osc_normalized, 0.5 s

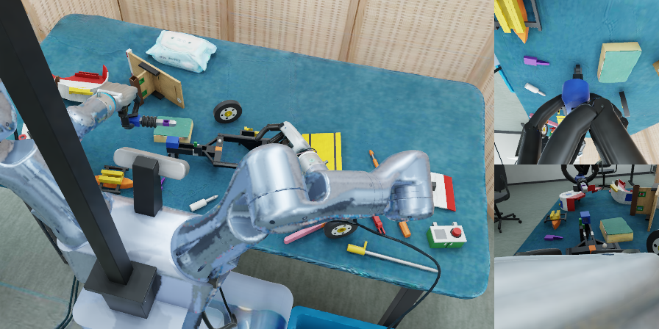R 382 -107 120, -15 97 -17, 99 13 -10, 31, tips -8 96 116, -25 120 141, -25 80 84, -39 82 69, -57 80 62. L 354 203 140, 7 -49 -87, 99 16 -1, 23, tips 25 94 113, 55 113 139, 46 80 85, 53 84 62, 67 80 48. Camera -353 -277 1058, 57 15 -80, 27 -96 1

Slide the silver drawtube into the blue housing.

[-0.001, -0.277, -0.222, -0.264, -0.146, 0.062, 0.46, 0.000, 0.000, 0.000, 0.000, 0.000, 0.000, 0.000, 0.000, 0.000, 0.000, 0.000, 0.000, 0.000, 0.000, 0.000, -0.047, 0.161, -0.209, 0.014, 0.007, 0.014, 1.00, 0.000, 0.000, 0.000, 0.000, 0.000, 0.000, 0.000, 0.000, 0.000, 0.000, 0.000, 0.000, 0.000, 0.000, 0.000]
